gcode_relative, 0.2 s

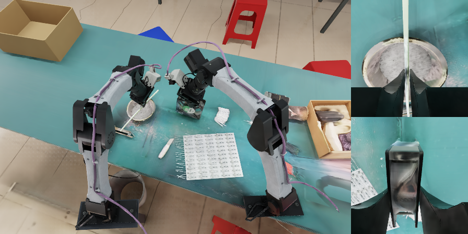R 416 -27 114, 17 40 -90, 93 -37 1, 40. L 452 193 54, 24 -21 -95, -63 -78 1, 7. Camera -48 47 815, 49 0 -87, -3 -100 -2

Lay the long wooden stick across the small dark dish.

T1 G91 G1 X-0.2 Y0.3 Z-0.5 A-0.1 B-0.1 C-0.1 S0.0
T2 G91 G1 X0.0 Y0.0 Z0.0 A0.0 B0.0 C0.0 S0.0
